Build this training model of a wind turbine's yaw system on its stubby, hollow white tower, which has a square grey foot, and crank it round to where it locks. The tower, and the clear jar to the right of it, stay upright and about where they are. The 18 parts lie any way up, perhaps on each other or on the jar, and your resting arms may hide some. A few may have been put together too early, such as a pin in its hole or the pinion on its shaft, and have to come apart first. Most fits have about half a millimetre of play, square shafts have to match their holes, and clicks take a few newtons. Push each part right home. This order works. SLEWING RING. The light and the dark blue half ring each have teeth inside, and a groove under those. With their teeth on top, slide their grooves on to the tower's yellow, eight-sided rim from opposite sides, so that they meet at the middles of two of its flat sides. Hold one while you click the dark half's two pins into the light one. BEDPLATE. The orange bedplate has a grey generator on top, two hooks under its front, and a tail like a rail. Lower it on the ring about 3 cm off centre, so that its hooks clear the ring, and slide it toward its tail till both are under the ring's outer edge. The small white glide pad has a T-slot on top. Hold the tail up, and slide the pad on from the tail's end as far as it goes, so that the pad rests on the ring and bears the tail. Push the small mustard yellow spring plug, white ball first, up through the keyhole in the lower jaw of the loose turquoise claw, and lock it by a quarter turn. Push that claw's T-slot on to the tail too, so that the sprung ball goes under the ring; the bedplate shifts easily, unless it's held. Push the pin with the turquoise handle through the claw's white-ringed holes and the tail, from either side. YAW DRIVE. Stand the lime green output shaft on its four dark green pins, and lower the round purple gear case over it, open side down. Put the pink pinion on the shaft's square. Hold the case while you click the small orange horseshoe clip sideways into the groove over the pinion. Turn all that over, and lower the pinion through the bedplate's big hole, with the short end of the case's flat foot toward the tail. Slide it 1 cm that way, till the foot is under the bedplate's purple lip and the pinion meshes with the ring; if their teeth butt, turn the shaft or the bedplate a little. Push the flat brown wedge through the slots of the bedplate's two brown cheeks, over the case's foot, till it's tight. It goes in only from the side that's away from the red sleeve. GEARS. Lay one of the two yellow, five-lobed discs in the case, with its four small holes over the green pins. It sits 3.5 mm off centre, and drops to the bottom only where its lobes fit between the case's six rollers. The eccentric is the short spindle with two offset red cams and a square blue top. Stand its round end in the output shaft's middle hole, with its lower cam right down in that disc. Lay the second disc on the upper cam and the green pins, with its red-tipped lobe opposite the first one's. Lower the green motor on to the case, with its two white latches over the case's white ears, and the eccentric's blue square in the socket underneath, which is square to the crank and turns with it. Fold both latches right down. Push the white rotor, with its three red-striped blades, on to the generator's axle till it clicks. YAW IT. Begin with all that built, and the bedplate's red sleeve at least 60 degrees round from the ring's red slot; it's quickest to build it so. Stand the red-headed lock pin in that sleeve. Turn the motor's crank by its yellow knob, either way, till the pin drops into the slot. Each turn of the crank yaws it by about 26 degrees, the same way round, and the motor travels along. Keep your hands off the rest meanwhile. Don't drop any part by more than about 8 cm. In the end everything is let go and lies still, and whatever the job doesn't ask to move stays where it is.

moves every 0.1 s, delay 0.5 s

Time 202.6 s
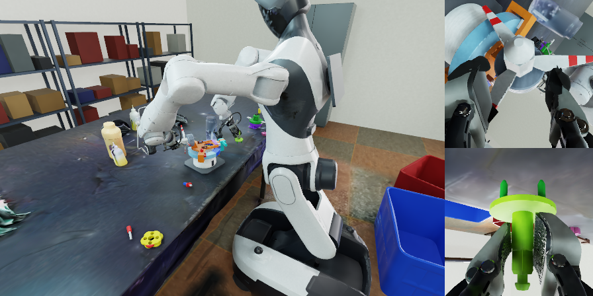C528 R526656580550586512476501597019e536535581 L442625506522558578473427562045e470532420

R500505501e502506505
R500504501e502505506
hold
hold
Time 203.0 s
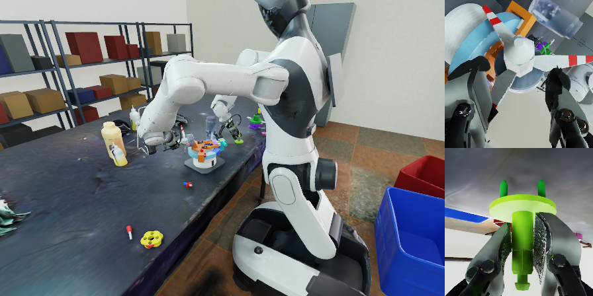C528 R526660580550586511476502597019e536538581 L442625506522558578473427562045e470532420

hold
hold
R500500500500500500514
R500500500500500500514
